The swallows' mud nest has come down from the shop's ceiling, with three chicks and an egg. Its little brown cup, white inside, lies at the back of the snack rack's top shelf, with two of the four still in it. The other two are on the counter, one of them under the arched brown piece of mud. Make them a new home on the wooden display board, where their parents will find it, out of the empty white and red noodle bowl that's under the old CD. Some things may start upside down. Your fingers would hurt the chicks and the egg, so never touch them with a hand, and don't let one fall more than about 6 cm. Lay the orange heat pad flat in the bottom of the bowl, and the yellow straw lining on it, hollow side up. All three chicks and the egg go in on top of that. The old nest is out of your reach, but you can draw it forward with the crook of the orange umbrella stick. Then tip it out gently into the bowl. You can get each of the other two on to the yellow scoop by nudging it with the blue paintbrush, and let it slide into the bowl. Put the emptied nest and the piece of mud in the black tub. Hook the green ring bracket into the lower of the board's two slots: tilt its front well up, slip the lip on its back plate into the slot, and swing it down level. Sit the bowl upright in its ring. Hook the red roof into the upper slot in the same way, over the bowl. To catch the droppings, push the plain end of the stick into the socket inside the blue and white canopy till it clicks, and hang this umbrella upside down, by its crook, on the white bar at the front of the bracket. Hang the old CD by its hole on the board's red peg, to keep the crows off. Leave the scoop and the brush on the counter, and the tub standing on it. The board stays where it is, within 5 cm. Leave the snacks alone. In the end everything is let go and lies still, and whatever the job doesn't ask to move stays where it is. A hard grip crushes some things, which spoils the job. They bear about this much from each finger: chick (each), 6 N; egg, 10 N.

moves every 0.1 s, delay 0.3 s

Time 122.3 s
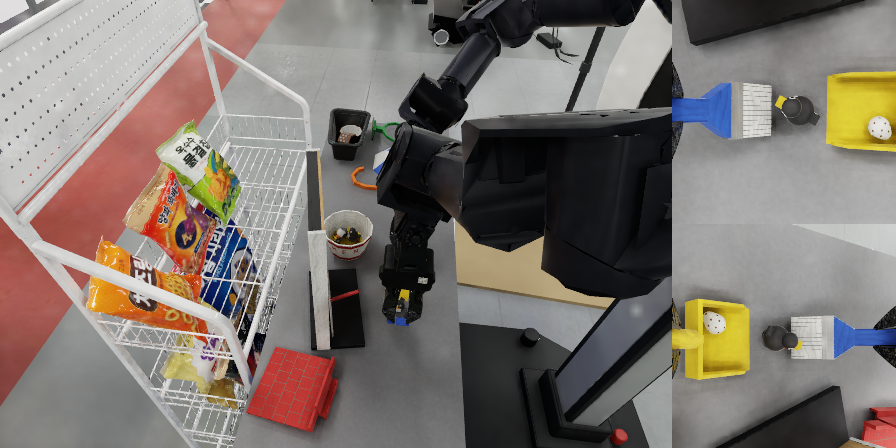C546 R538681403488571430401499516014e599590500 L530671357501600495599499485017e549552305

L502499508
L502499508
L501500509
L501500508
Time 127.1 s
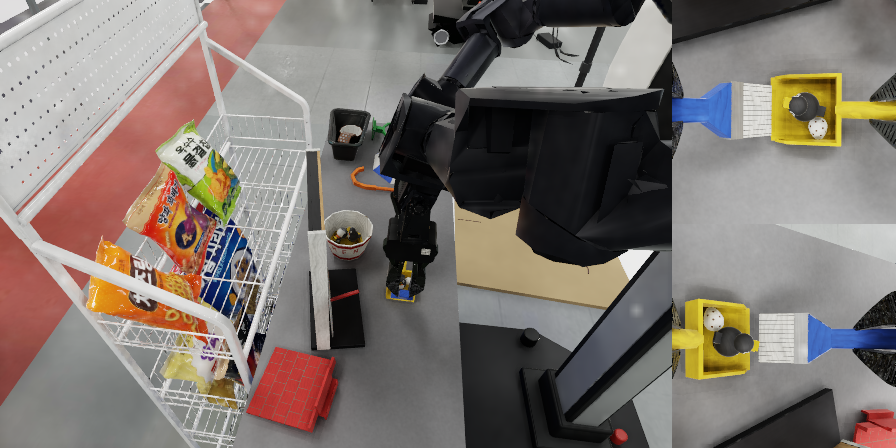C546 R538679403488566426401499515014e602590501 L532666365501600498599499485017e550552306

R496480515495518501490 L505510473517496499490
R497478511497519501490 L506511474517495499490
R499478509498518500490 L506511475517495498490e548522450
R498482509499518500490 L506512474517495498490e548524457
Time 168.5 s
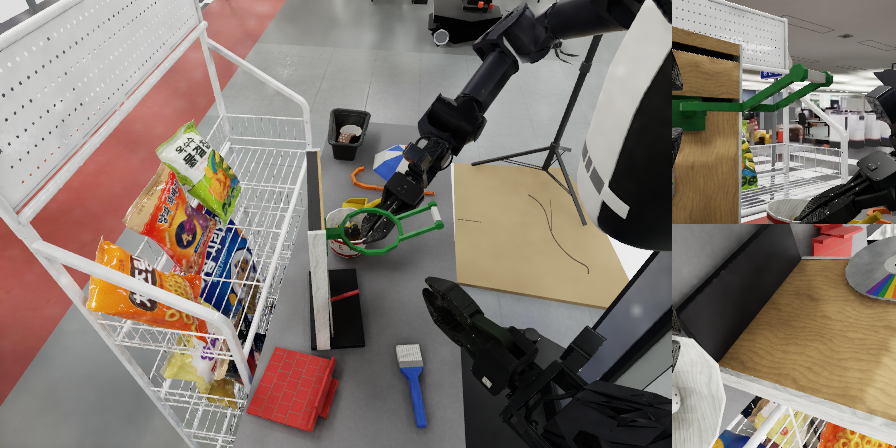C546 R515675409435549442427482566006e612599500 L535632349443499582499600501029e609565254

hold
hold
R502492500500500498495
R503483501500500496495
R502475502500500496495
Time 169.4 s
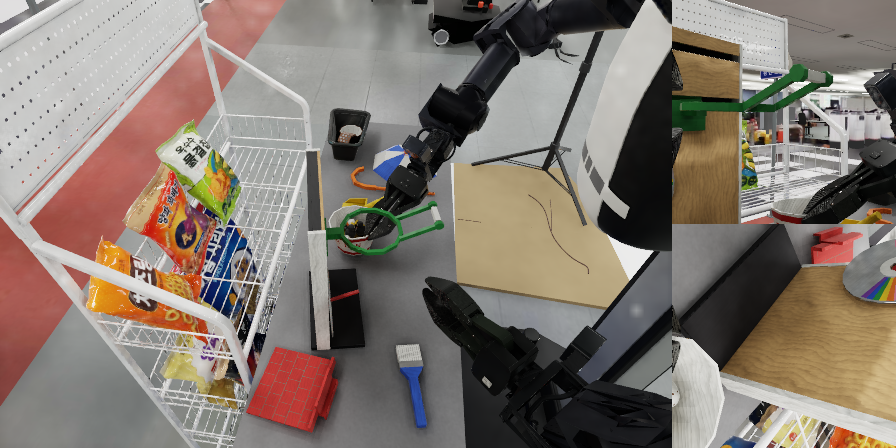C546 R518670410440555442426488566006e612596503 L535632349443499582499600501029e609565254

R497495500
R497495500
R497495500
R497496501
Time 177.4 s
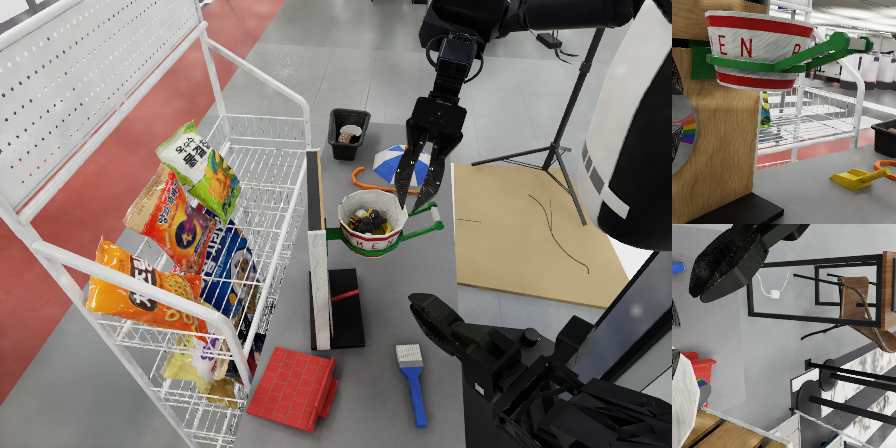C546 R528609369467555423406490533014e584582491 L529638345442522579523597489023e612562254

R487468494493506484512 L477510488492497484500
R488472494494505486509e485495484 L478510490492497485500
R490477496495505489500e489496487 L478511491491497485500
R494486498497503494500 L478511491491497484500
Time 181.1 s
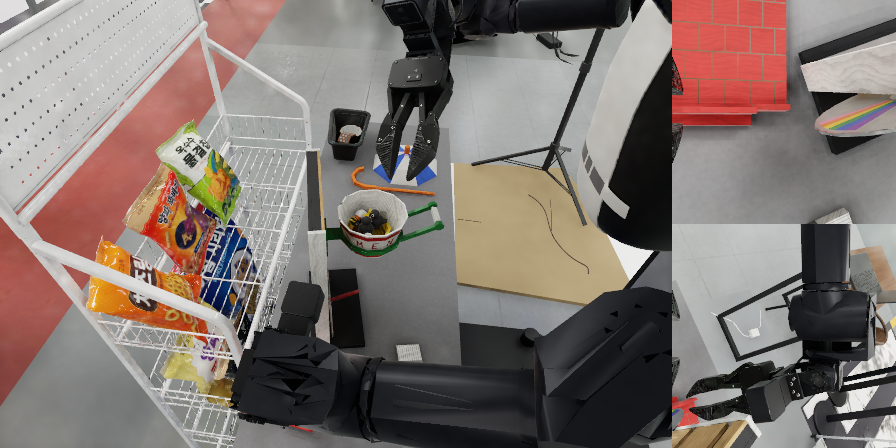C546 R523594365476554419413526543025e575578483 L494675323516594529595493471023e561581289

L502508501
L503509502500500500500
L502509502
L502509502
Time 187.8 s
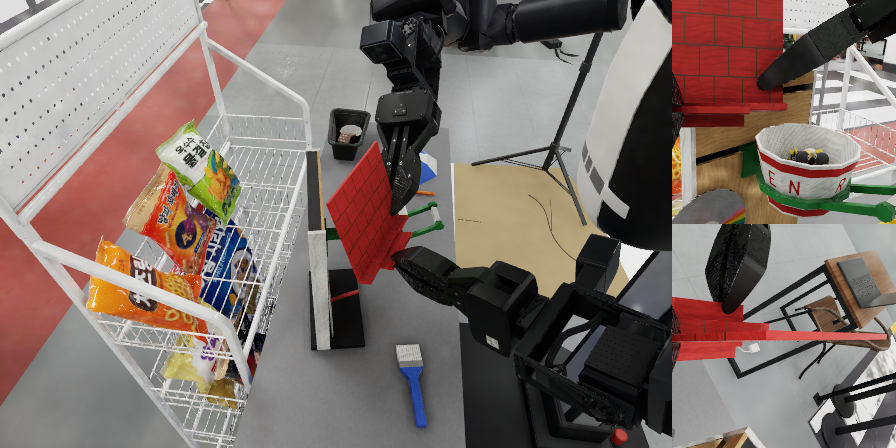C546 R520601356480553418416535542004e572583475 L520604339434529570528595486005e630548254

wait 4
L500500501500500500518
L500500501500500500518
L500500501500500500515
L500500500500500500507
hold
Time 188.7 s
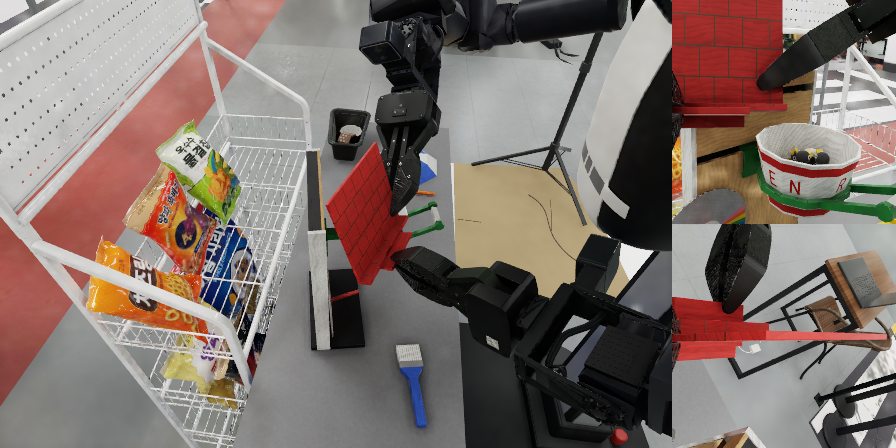C546 R521602356481553418416535542004e572583475 L520604339434529570528595486015e630548254

hold
hold
hold
L508497491
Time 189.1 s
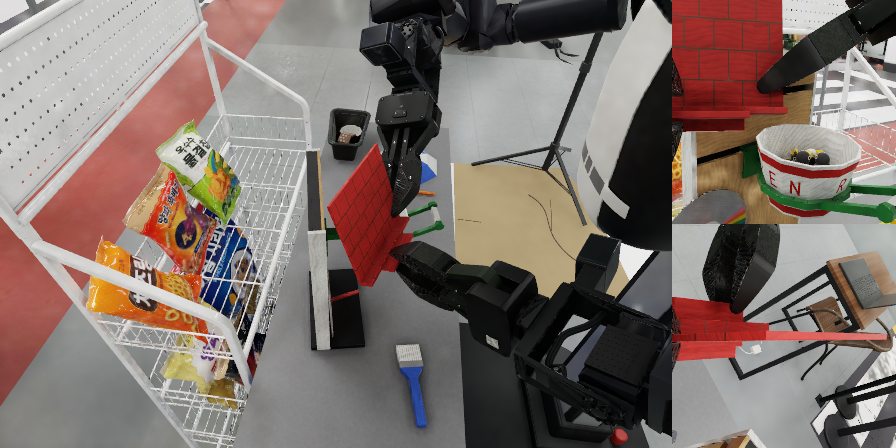C546 R521602356481553417416535542004e572583475 L520604339434529569528595486021e631548254

L517493483
L519492475
L518493475
R496502508501497506497 L510497483
R493503516502493511497 L502500493
R491504522503491514497 L501501499
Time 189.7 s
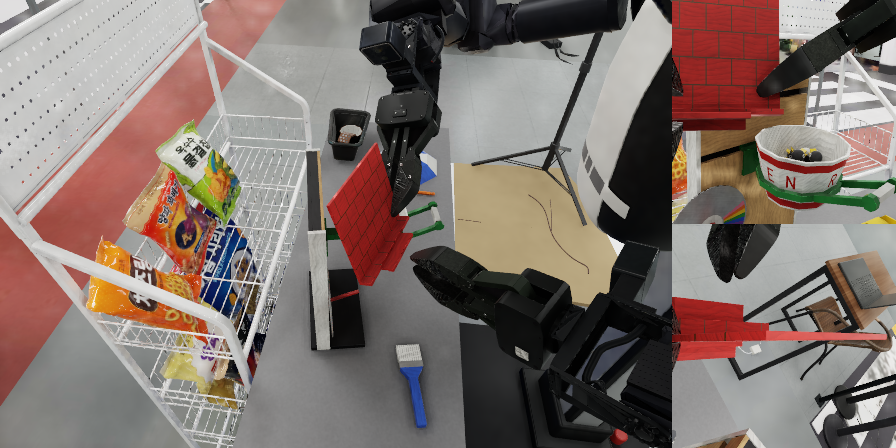C546 R521602356481553417416535542004e572583476 L527600333435529570527595486021e638544256

R491503522503490516497
R492505522503489516497
R493506522503489516497
R492506522504489516497
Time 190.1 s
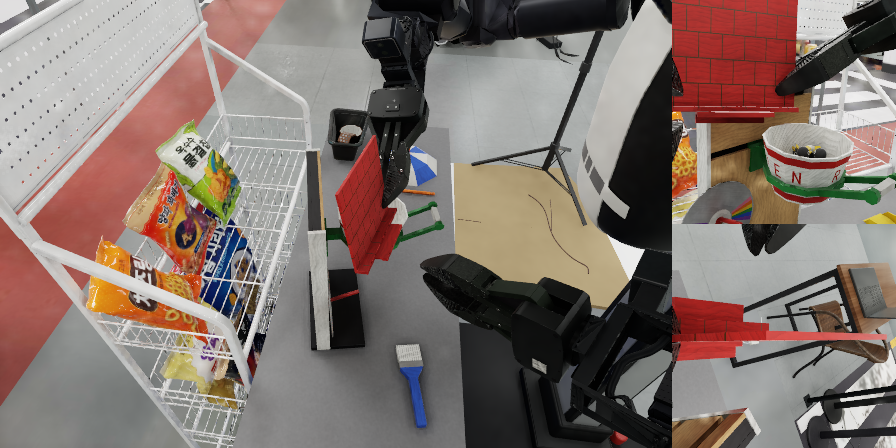C546 R516603364481552417407516532004e575581482 L528600331434529570527595486021e641543257

R492506522504489516497
R492506523503489516497
R492507523503490515497
R494506514502495508497
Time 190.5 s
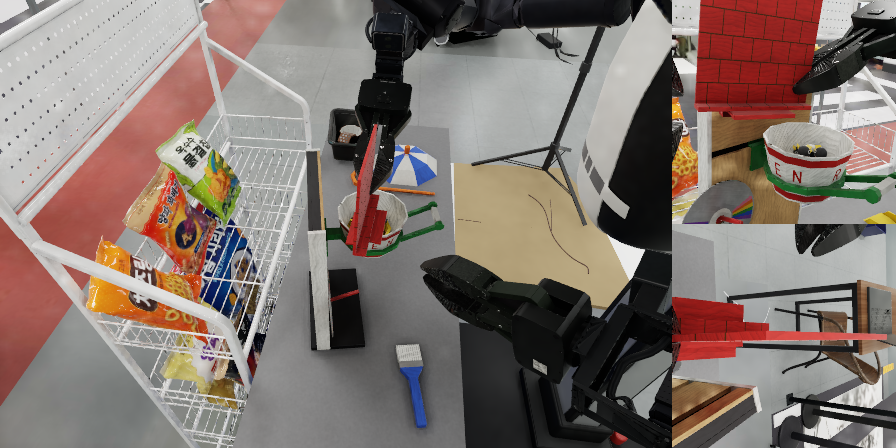C546 R512604373482551416402492516004e580579489 L528600331434529569528595486021e641543257

R495505512502495507497
R496504512502493509497
R493505515502495508497
R496505510501496505497
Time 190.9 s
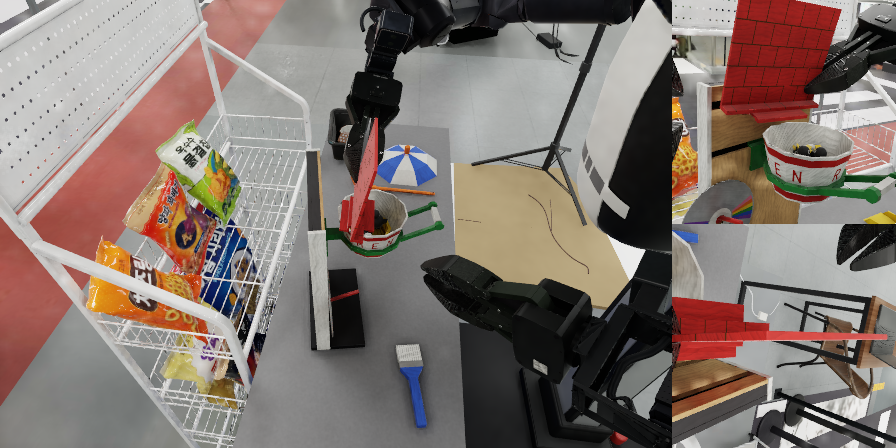C546 R510606379483551415403475504004e584578493 L528600331434529569528595486021e641543257

R497503508501497505497
R497503508501497504497
R497503508501497504497
R496504508501497504497
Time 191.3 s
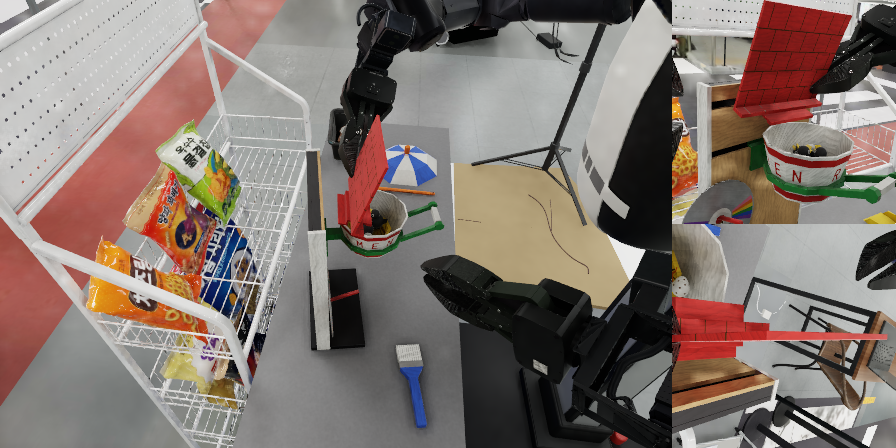C546 R508607384483551415406465498004e585578494 L528600331434529570528595486021e641543257

R497504507501497504497
R497503506501498503497
R499502504
R500501502
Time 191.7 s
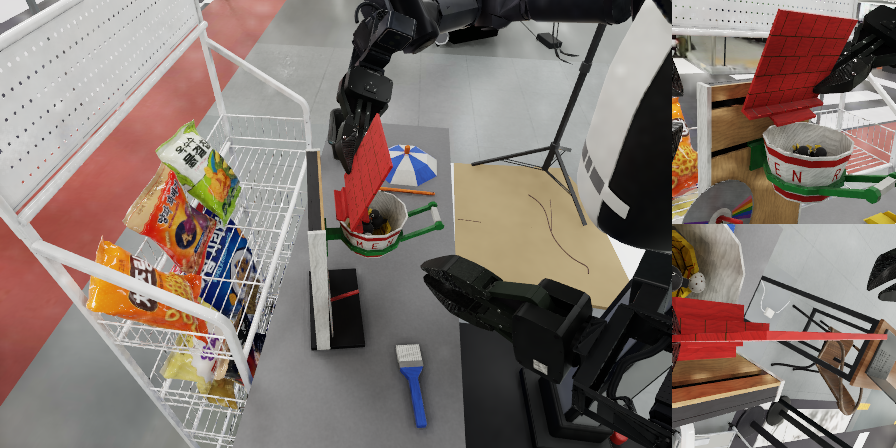C546 R507607386484551415409459493004e585578495 L528600331434529570528595486021e641543257

hold
hold
hold
hold
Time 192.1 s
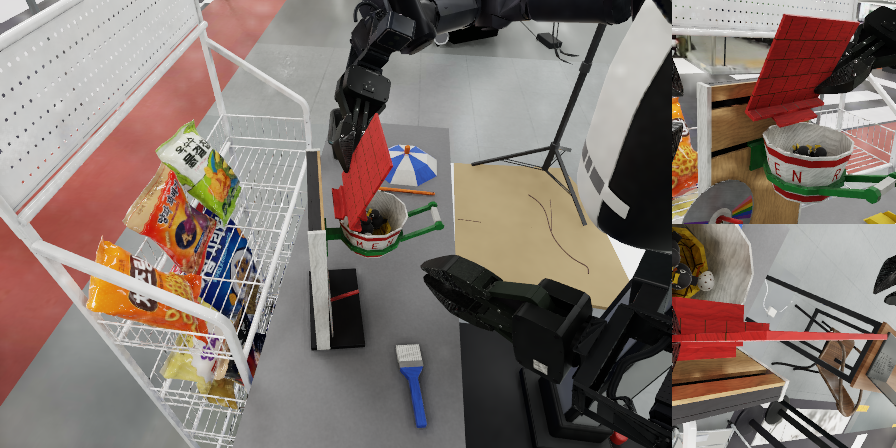C546 R506608387484551415409458492004e585578495 L528600331434529570528595486021e641543257

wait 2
R497499499
R495497499
R493496499500501501497
R494496499
R493497498
R492497498
R493497499
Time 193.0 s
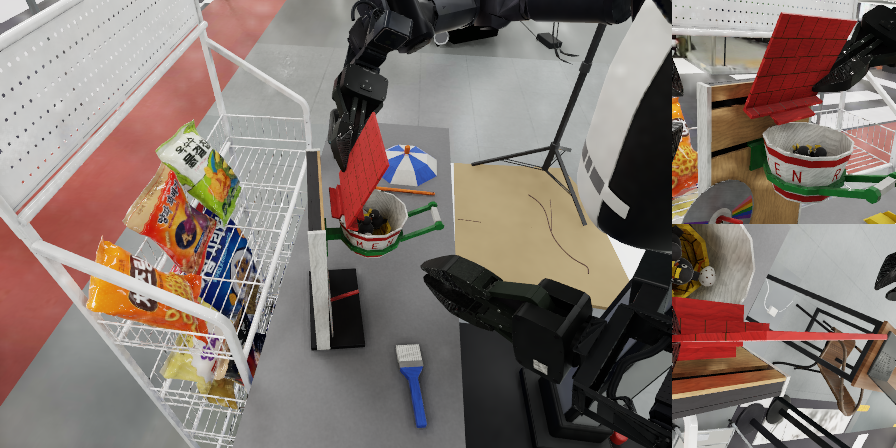C546 R505607387483551416410458493004e584578494 L528600331434529570528595486021e641543257

R494497500
R494498499
R494497498
R494497498
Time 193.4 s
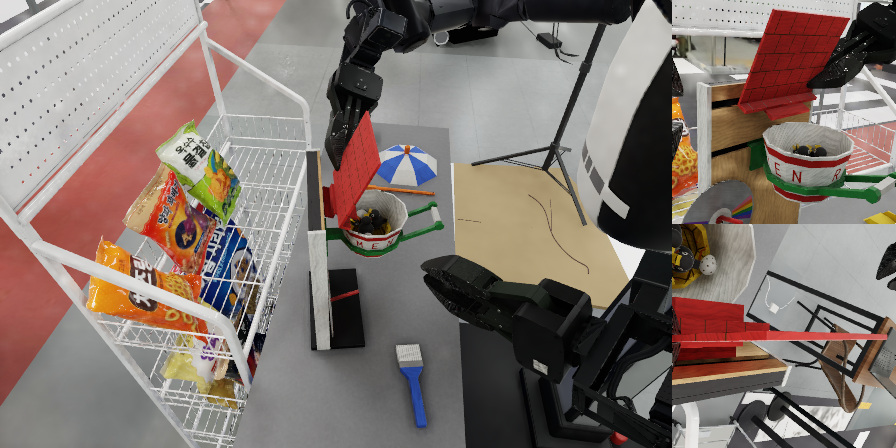C546 R502606387483551416409458493004e583578493 L528600331434529570528595486021e641543257

R496498499500500505497
R497499500500500510497
R501501500499500513497
R502503499499500515497
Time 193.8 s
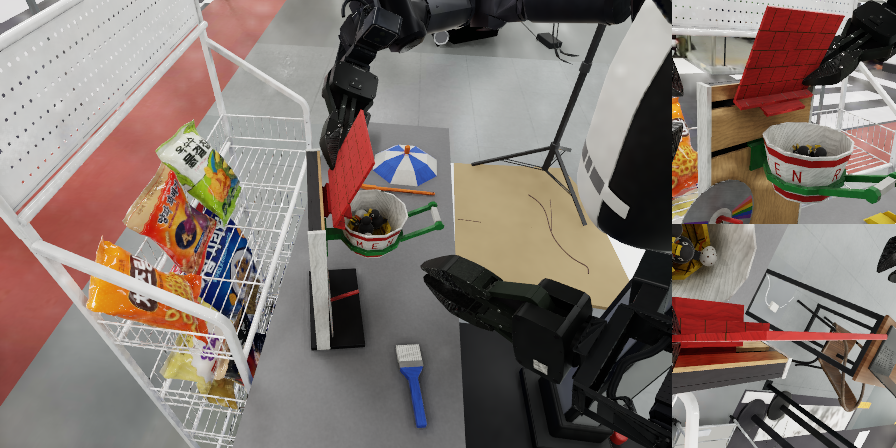C546 R500605387481551416411455493004e583578493 L528600331434529570528595486021e641543257

R502503499499500513497
R502503499499500511497
R502501500499500506497
hold
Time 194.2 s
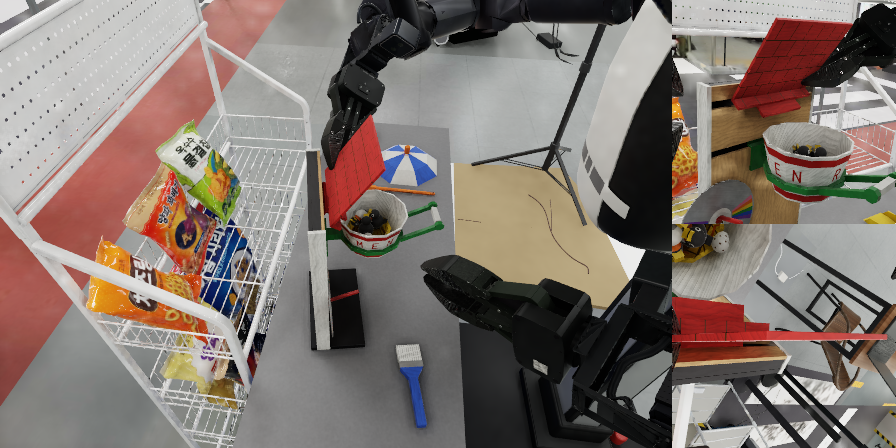C546 R500606387472545415421439493004e586579495 L528600331434529570528595486021e641543257

hold
hold
hold
R500500499499501505497
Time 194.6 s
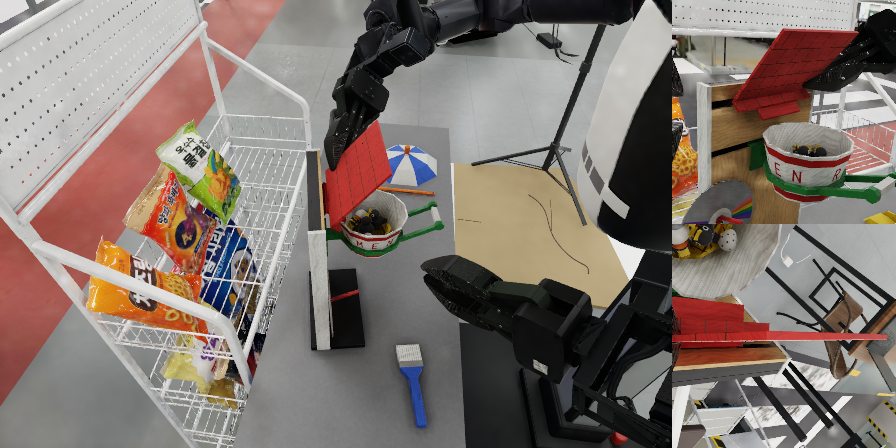C546 R500607387470543415424435493004e588581496 L528600331434529570528595486021e641543257

R500502499499501510497
R501504500499500514497
R502505500499500516497
R502505501499500516497
R502505501499500516497
R501506500498500517497
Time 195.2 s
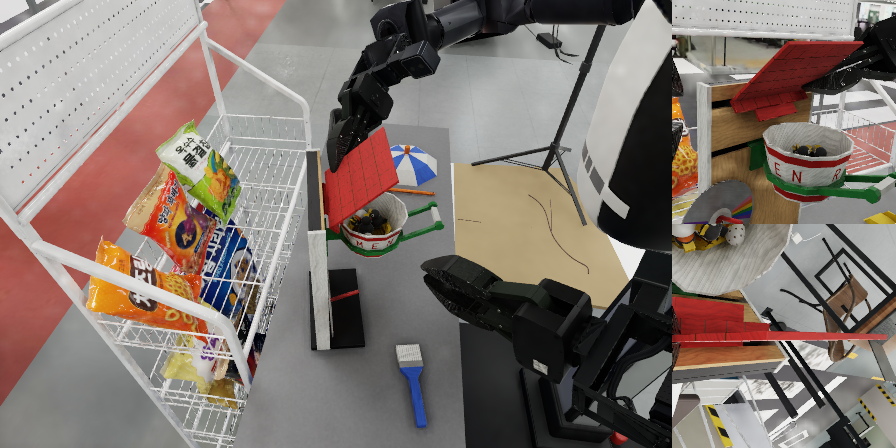C546 R501608387462535414438421495004e591583498 L528600331434529570528595486021e641543257

R501507500498500517497
R501507501499500516497
R500507501499500516497
R500508501499500516497
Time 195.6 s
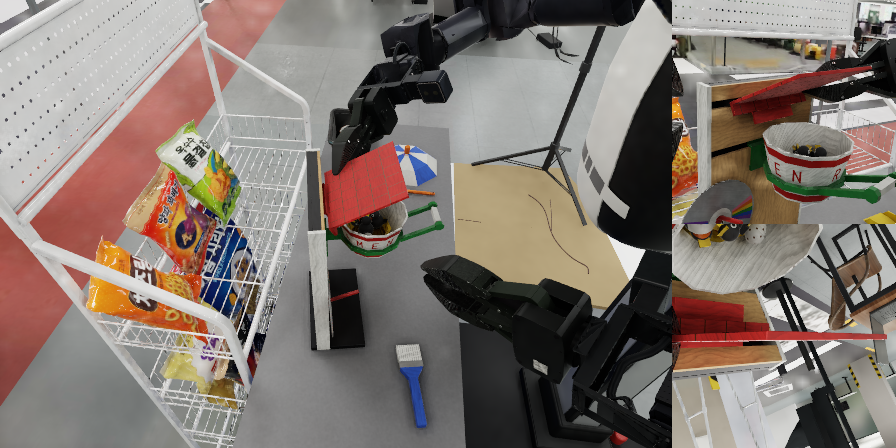C546 R501609386455522414460408497004e595586499 L528600331434529570528595486021e641543257

R500509500499500515497
R501509499499500516497e505515495
R501510499499500516497e504516493
R500508501499501513497
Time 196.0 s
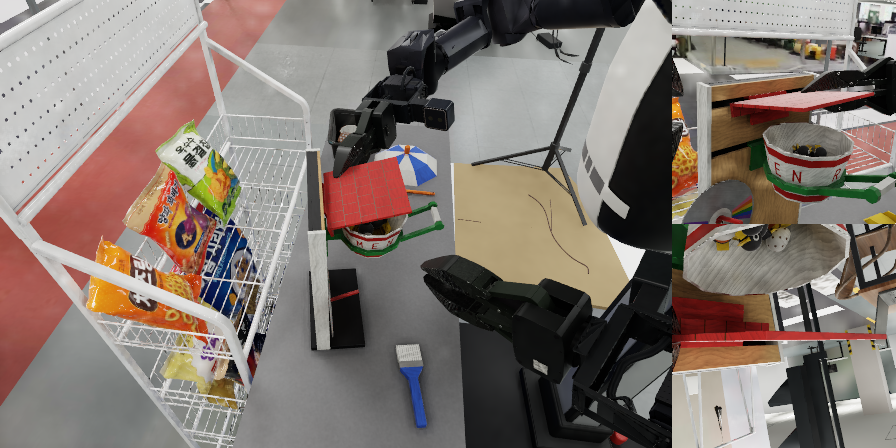C546 R501611387451509413484401499004e596589498 L528600331434529570528595486021e641543257

R499506501499500510497
R500504500499500505497
R500503499
R500502499500500500514
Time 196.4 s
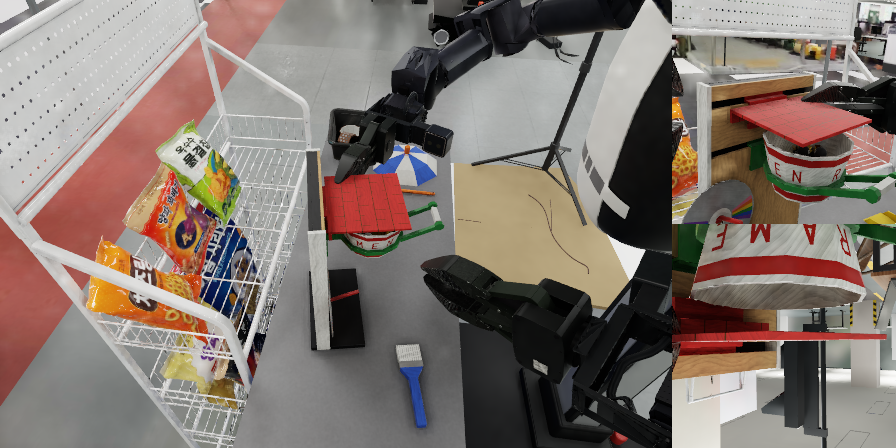C546 R501613387450497413504400500004e597593497 L528600331434529570528595486021e641543257

R500501499500500500513
R500501499500500500511
R500501499501500500505
hold
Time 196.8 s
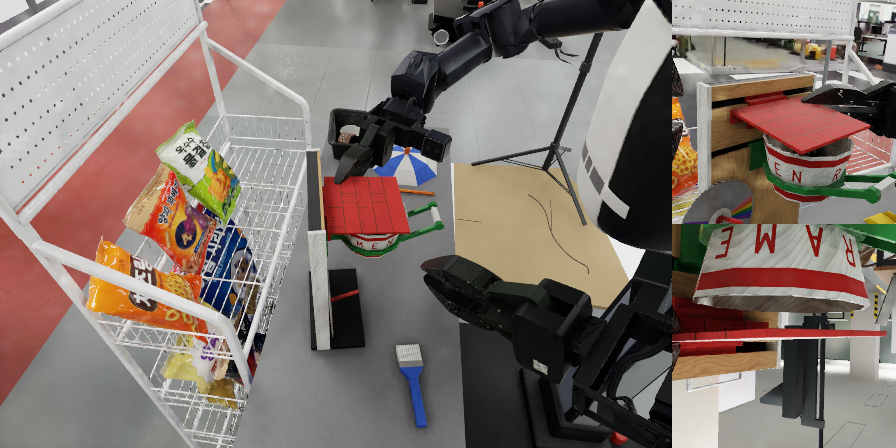C546 R501614387450496413505400501011e597594496 L528600331434529570528595486021e641543257

hold
hold
hold
hold
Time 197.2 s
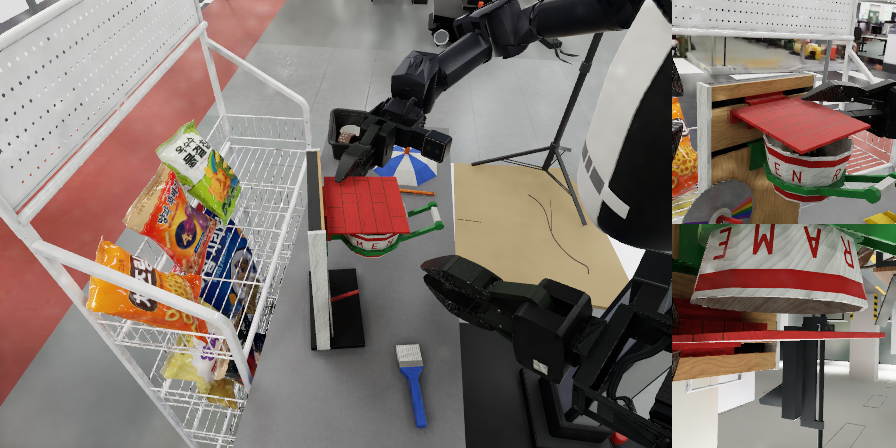C546 R501614387450497413505400500015e598593497 L528600331434529570528595486021e641543257

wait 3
R507501511
R514503523
R517507531502500499500
R517507531504499498500
R517506532505499498500
R510503522503500499500
R509506521506499497500
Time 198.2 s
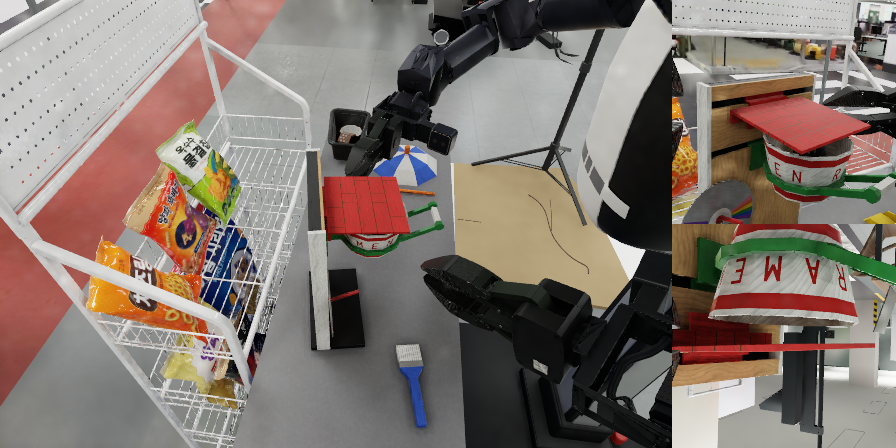C546 R507617397451501413504400497015e603590502 L528600331434529570528595486021e641543257

R512511525510497495500
R510512531511498495500
R510512530511498495518
R512514530512497494518
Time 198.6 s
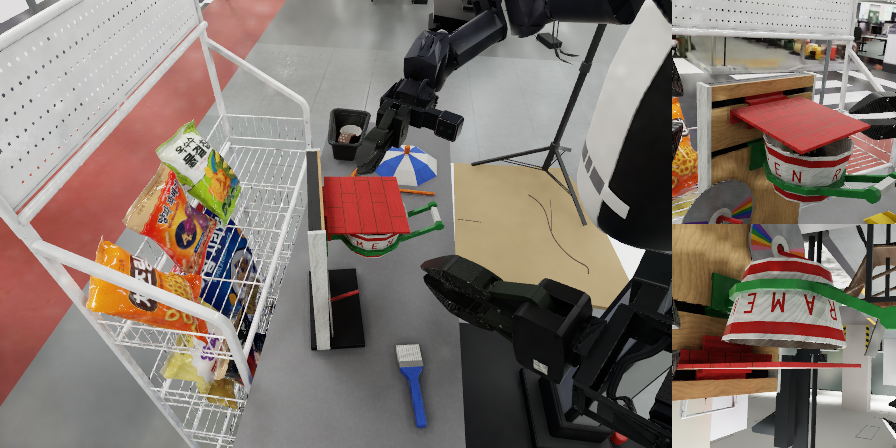C546 R512620407453512413500401487015e609584507 L528600331434529570528595486021e641543257

R510512530511498495515
R510512530511498495506
R512514531512498494500
R510512530511498495500
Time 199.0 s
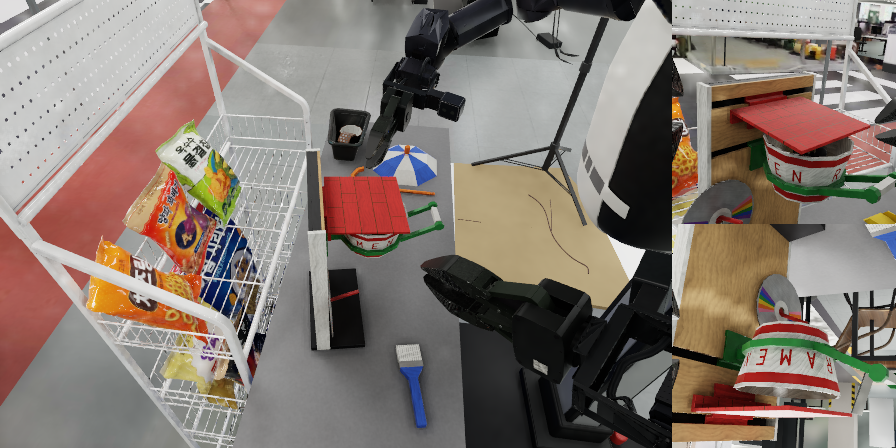C546 R516626419458530414493405470032e612578511 L528600331434529570528595486021e641543257

R510512530511498495500
R512514531513498494500
R510512530512498495500
R511511529511498495500
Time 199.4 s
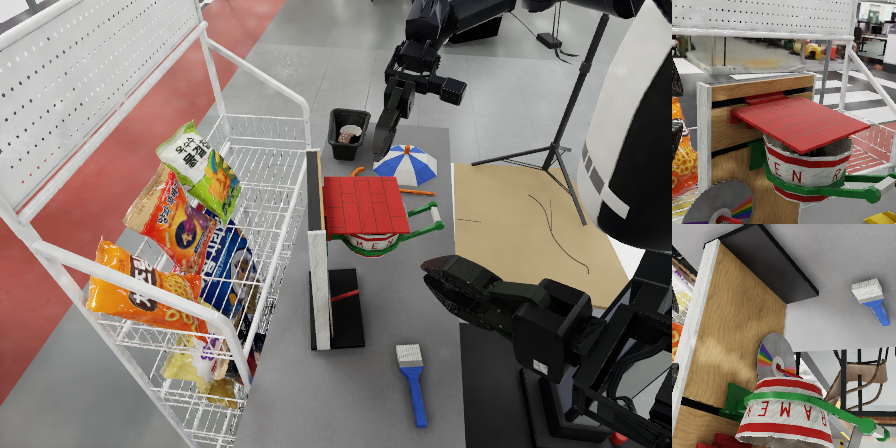C546 R522632430464547419487412454033e614574512 L528600331434529570528595486021e641543257

R512514532512498494500
R511512530511498495500e500500500
R510511529511498495500
R511513530512498494500
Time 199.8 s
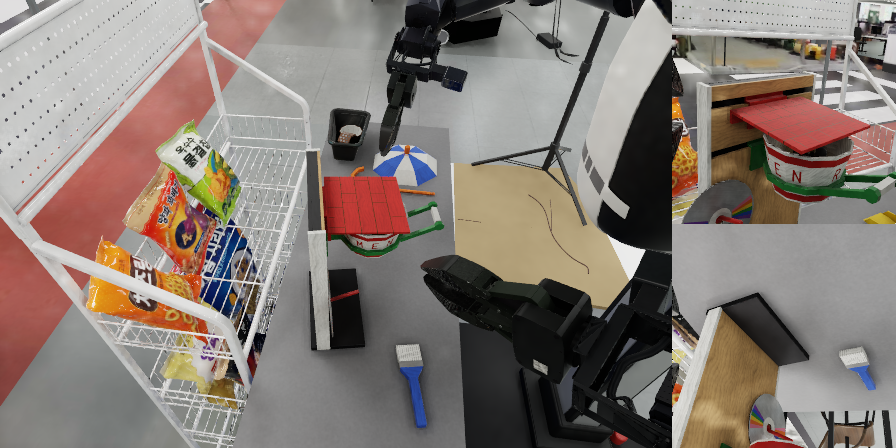C546 R527638443471564429483423438033e614571513 L528600331434529570528595486021e641543257

R510512528511498495500
R510511527510498495500
R512514530512497494500
R511513528511498495500
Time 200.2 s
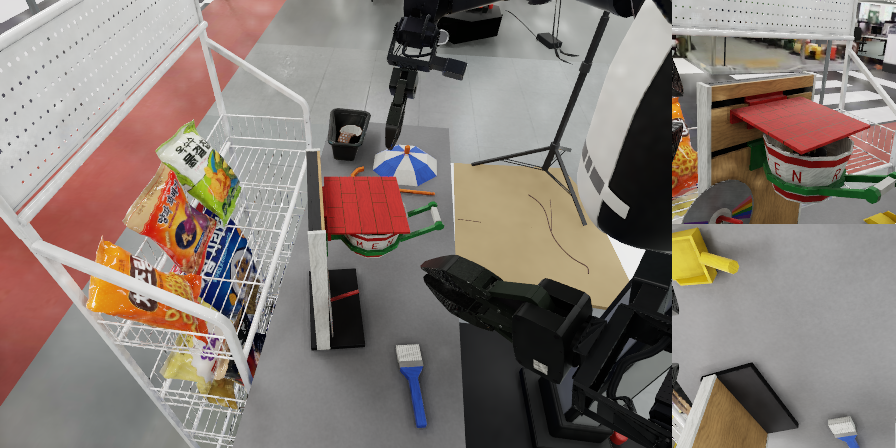C546 R531644455478577440479436426033e614570513 L528600331434529570528595486021e641543257

R511512528511498495500
R513514531512497494500
R511513529511498495500
R511513528511498495500
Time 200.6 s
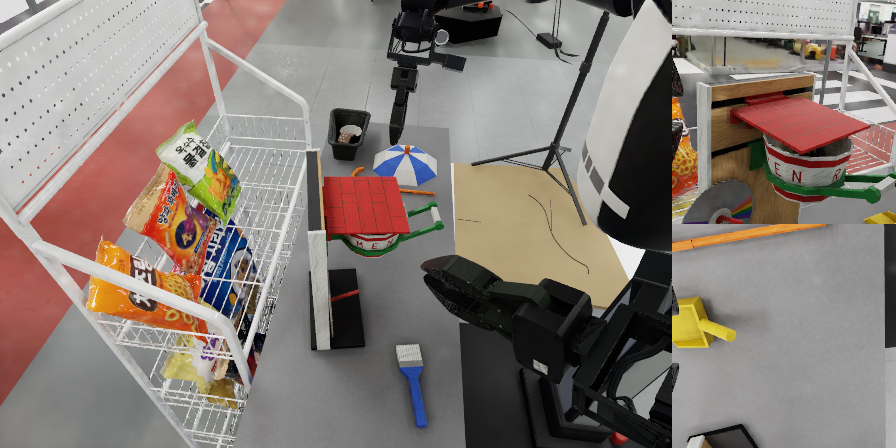C546 R536649467487587453478451415033e612570513 L528600331434529570528595486021e641543257

R513514530512497494500
R512512527511497494500
R512512528511498494500
R511513528511498495500
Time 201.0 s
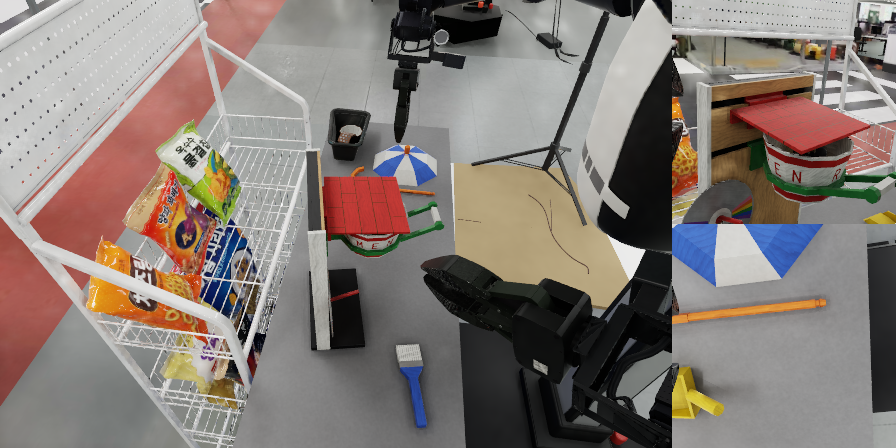C546 R541655479496595469478469408033e610570512 L528600331434529570528595486021e641543257

R510512525510498495500
R508508515506499497500
R506506512505499498500
R506506513505499497500
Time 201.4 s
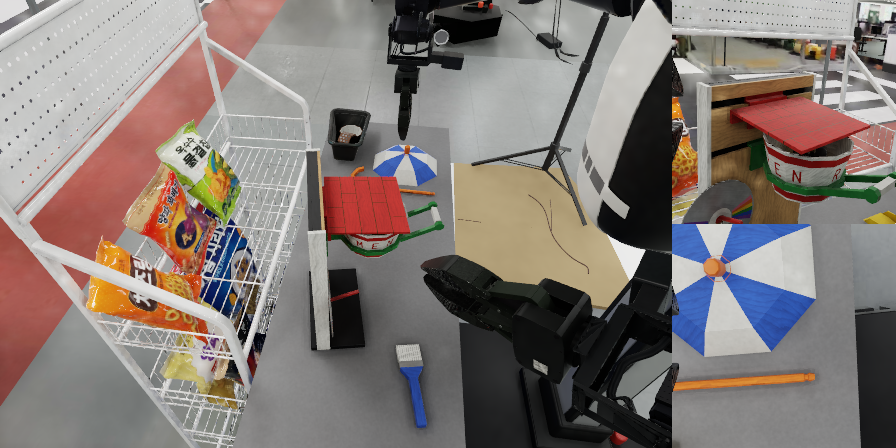C546 R545660491504599485479486403033e608570511 L528600331434529570528595486021e641543257

R506506512505499497500
R504504510504499498500
R504503508503499499500
R503503506502499499500
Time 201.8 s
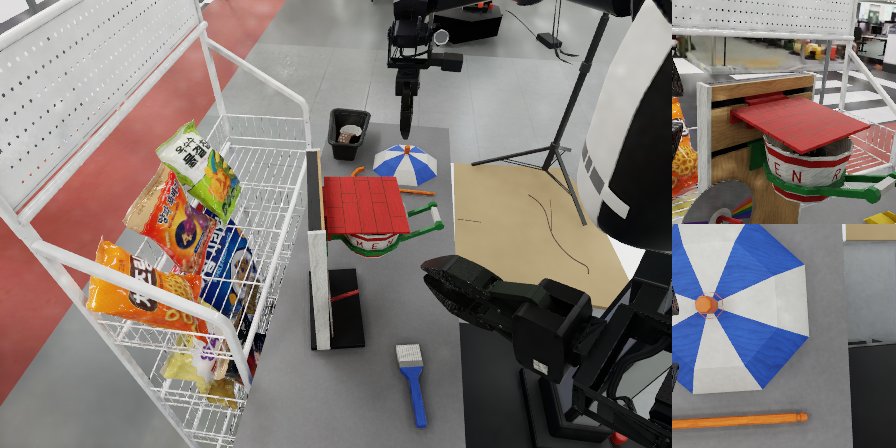C546 R547663496507599492480493402033e607570510 L528600331434529570528595486021e641543257

R504503506502500498500
R504503506502500498500
R503503505502499499500
R502502504
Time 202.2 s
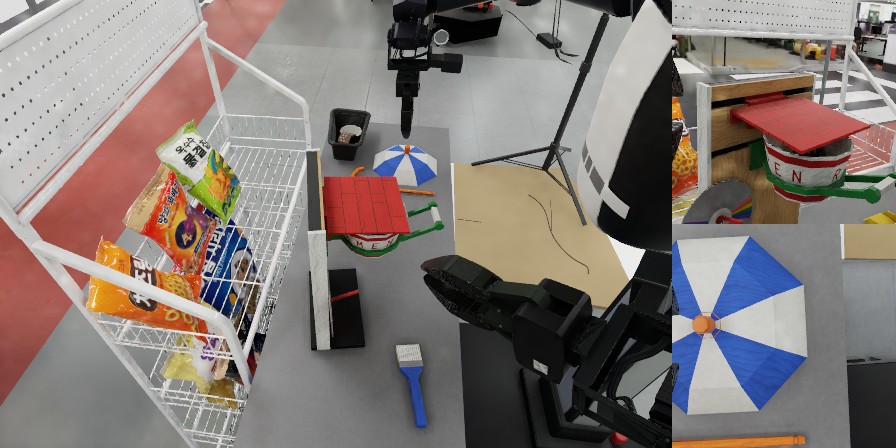C546 R549664499509600496481498402033e606570510 L528600331434529570528595486021e641543257

hold
hold
hold
R502509499
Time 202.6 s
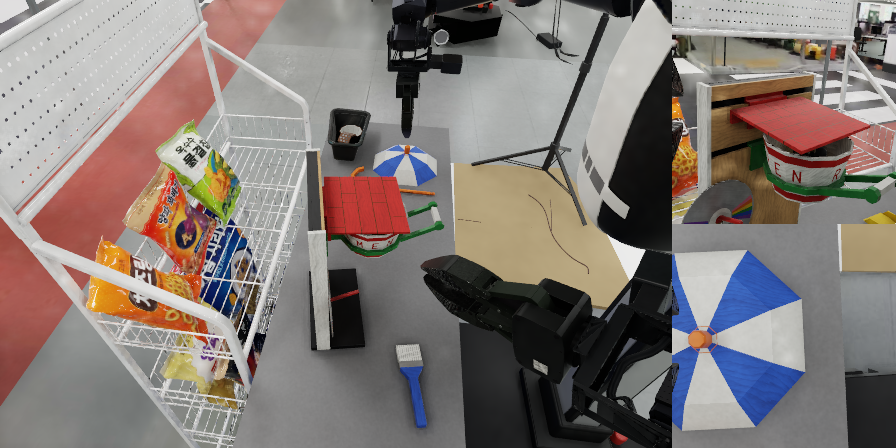C546 R549665501509600498482500402033e606571510 L528600331434529570528595486021e641543257

R502518499500498499500
R502521498
R501517498499498500500
R500513500
R500510499
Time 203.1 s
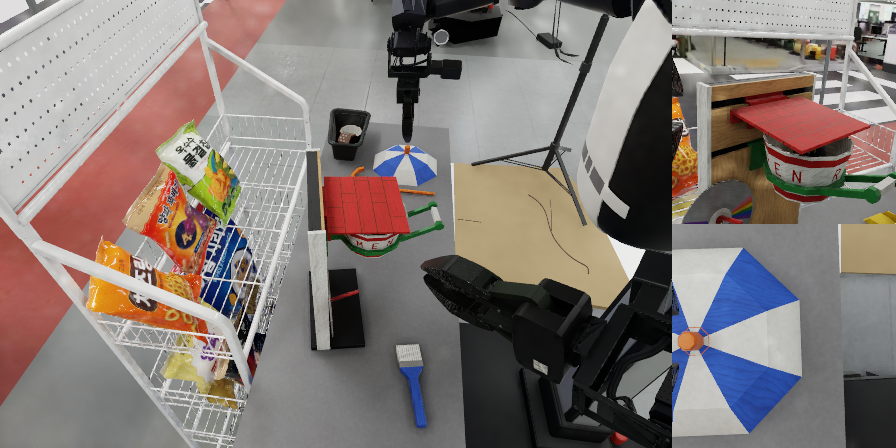C546 R550670500511599499484500401033e605573509 L528600331434529570528595486021e641543257

R499506499
R500505500
R499506500
R500508500
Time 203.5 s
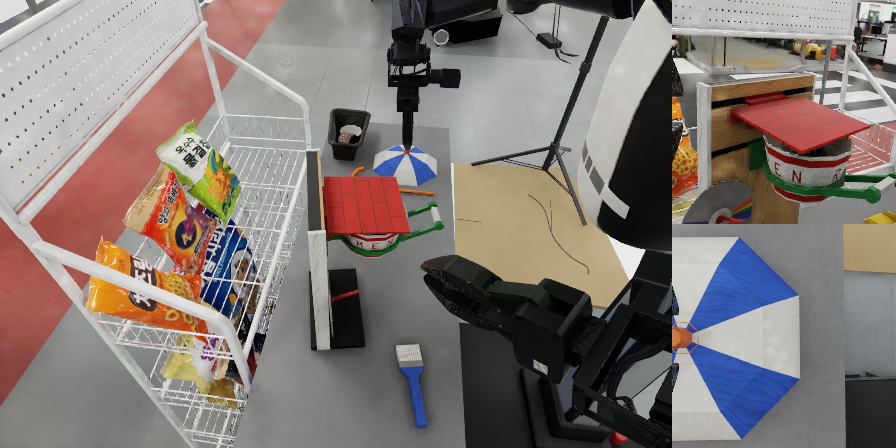C546 R551675500510599498485500401033e604574509 L528600331434529570528595486021e641543257

R500508499
R500506499e497497500
R499503499500500500467e497495500
R500500501501499500467
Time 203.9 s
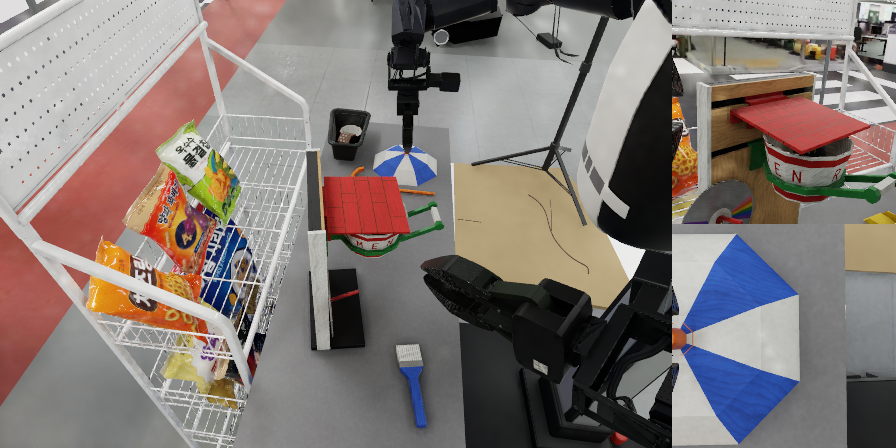C546 R551677500510599498485500401033e604575508 L528600331434529570528595486021e641543257

R499500500500500500475
R499500500500500500486
R499500501500500500486
R500500500500500500486
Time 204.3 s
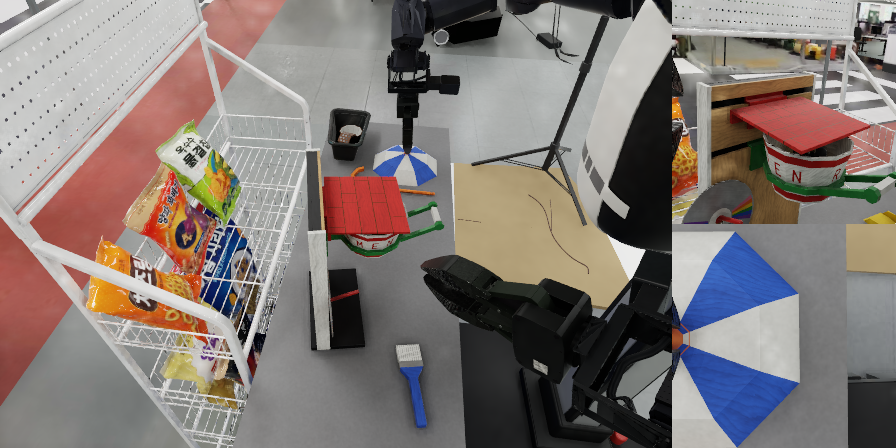C546 R551678500510599498486500401015e604574508 L528600331434529570528595486021e641543257

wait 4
R500490495
R499480490
R499476481
R502477475
